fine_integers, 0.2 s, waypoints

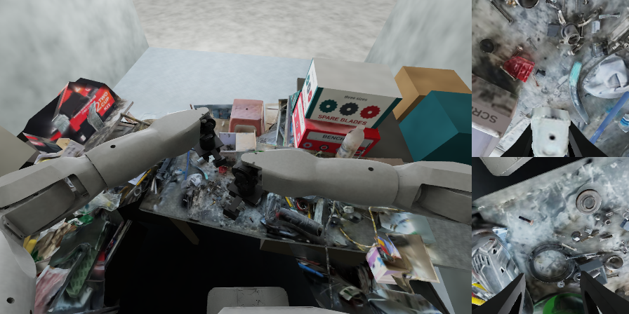R 428 28 122, -1 -1 -100, 53 85 -1, 48. L 614 167 112, 0 2 -100, -54 84 2, 26. Base. Head 0 55. Camera 162 58 767, 57 0 -82, -1 -100 -1
42837,2822,12238,-8677,-30108,122,4752,61448,16750,11171,-8806,30110,288,2576,0,0,0,0,9667

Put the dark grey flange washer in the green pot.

42146,5122,12179,-8187,-30206,-9,4826,63029,17783,11322,-9622,29917,181,2056,0,0,1,0,9674
